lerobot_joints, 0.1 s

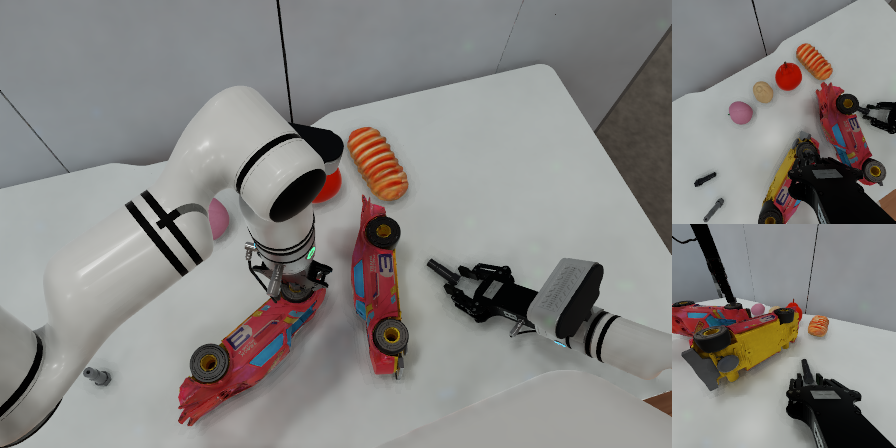R joints -15 105 -107 -75 106 31 -101, 334 -204 17, 69 46 -56, 56 -83 0, 32. L joints -72 -106 122 69 -60 -89 -37, 359 34 129, 11 -2 -99, -49 -87 -4, 18. Camera 122 48 748, 43 -12 -89, -28 -96 0
{"right_j1.pos": -15.4, "right_j2.pos": 105.5, "right_j3.pos": -106.9, "right_j4.pos": -74.9, "right_j5.pos": 106.0, "right_j6.pos": 31.1, "right_j7.pos": -101.2, "right_grip.pos": 52, "left_j1.pos": -72.5, "left_j2.pos": -105.7, "left_j3.pos": 122.5, "left_j4.pos": 68.8, "left_j5.pos": -59.6, "left_j6.pos": -88.8, "left_j7.pos": -36.7, "left_grip.pos": 29}

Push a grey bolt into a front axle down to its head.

{"right_j1.pos": -15.4, "right_j2.pos": 105.5, "right_j3.pos": -106.9, "right_j4.pos": -74.9, "right_j5.pos": 106.0, "right_j6.pos": 31.1, "right_j7.pos": -101.2, "right_grip.pos": 53, "left_j1.pos": -71.9, "left_j2.pos": -106.1, "left_j3.pos": 123.0, "left_j4.pos": 68.1, "left_j5.pos": -59.2, "left_j6.pos": -87.9, "left_j7.pos": -36.4, "left_grip.pos": 0}
